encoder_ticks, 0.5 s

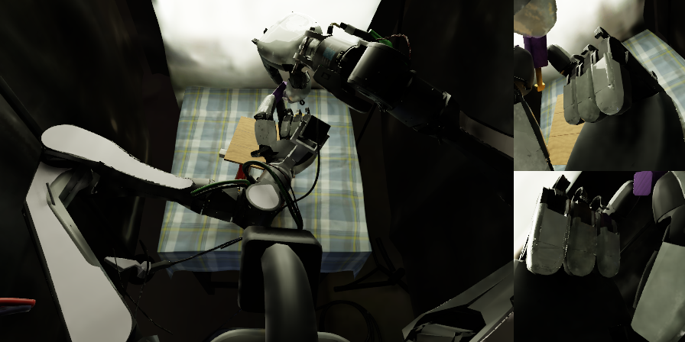R joints 23 -70 48 -33 -43 -37, 441 -13 297, -10 44 -89, -82 -54 -18, 16, tips 45 93 66, 46 51 71, 24 75 6, 38 73 -9, 50 73 -26. L joints 21 -84 34 86 72 115, 433 2 267, 83 54 13, 49 -60 -63, 14, tips 39 -92 70, 39 -50 72, 23 -73 11, 38 -73 -4, 48 -73 -18. Camera -12 25 755, 50 1 -86, 3 -100 1
2311,1255,2591,1672,1558,1630,16,45,93,66,46,51,71,24,75,6,38,73,-9,50,73,-26,2289,1093,2436,3031,2863,3355,14,39,-92,70,39,-50,72,23,-73,11,38,-73,-4,48,-73,-18

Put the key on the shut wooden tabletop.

2307,1256,2592,1667,1560,1627,22,45,93,66,46,52,71,24,75,6,38,73,-9,50,73,-26,2289,1093,2436,3031,2864,3355,0,39,-92,70,39,-50,72,23,-73,11,38,-73,-4,48,-73,-18
